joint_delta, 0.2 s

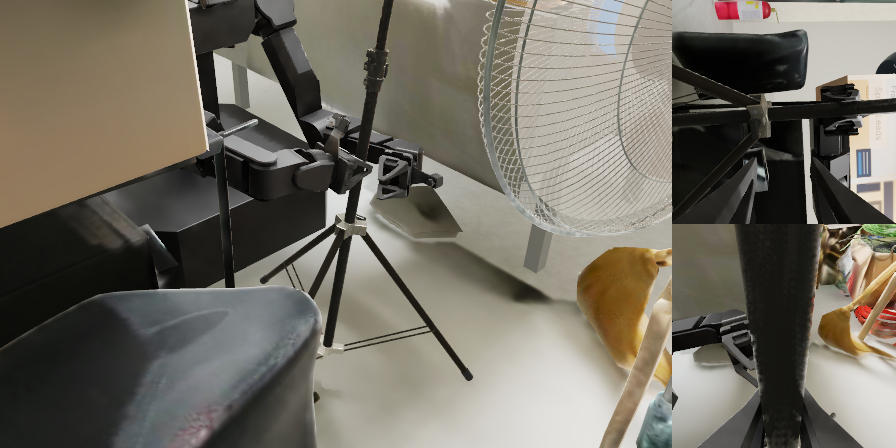R joints -78 15 66 -25 -63 76 12, 623 -37 -222, 10 95 -28, 99 -11 -1, 21. L joints 36 -3 -1 64 97 6 -69, 585 59 -325, 36 -93 9, -6 7 100, 42. Camera 1401 -813 394, -61 55 -56, 67 74 0

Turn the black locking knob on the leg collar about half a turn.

R474504527481478493477479 L511507490471500487497501
